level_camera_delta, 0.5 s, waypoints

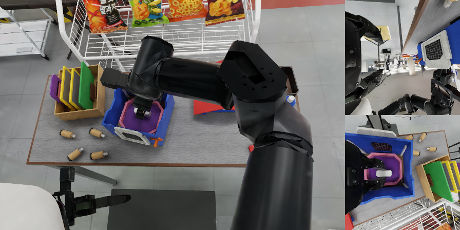R -201 781 336, -29 95 8, 26 0 97, 26. L -215 762 46, 98 13 18, 15 -99 -8, 93. Camera 839, -11 92 37, 99 12 0

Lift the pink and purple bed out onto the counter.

R499478501500500501474
